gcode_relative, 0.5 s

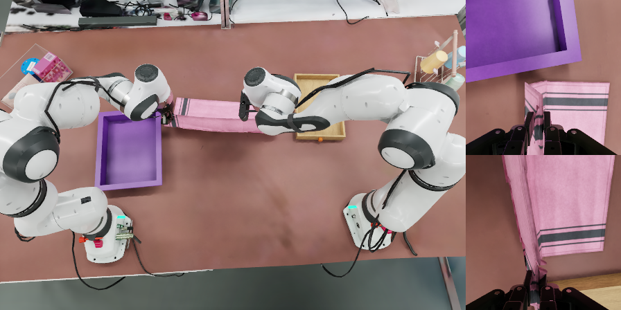R 368 -159 132, 2 -23 -97, 99 -15 6, 13. L 414 259 132, 7 0 -100, 99 -13 7, 13. Camera -152 11 1258, 32 0 -95, -5 -100 -1

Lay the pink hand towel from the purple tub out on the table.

T1 G91 G1 X20.5 Y-2.7 Z-20.6 A2.9 B20.2 C0.5 S0.1
T2 G91 G1 X20.2 Y-3.3 Z-21.1 A3.0 B20.1 C0.6 S0.0
